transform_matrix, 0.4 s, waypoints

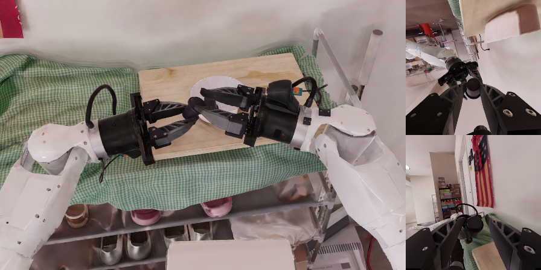R 476 16 460, 23 96 16, 97 -21 -13, 45. L 478 52 439, 19 -96 19, 95 23 20, 28. Camera -159 28 1083, 67 0 -74, -1 -100 -1
right matrix: 0.089 0.970 0.228 0.476 -0.179 -0.209 0.961 0.016 0.980 -0.126 0.155 0.460; gripper: 0.045
left matrix: 0.231 0.954 0.191 0.478 -0.142 0.227 -0.963 0.052 -0.962 0.196 0.188 0.439; gripper: 0.028

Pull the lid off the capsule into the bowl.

right matrix: 0.079 0.971 0.226 0.477 -0.179 -0.209 0.961 0.023 0.981 -0.117 0.158 0.460; gripper: 0.044
left matrix: 0.230 0.954 0.190 0.478 -0.142 0.226 -0.964 0.052 -0.963 0.195 0.187 0.439; gripper: 0.000
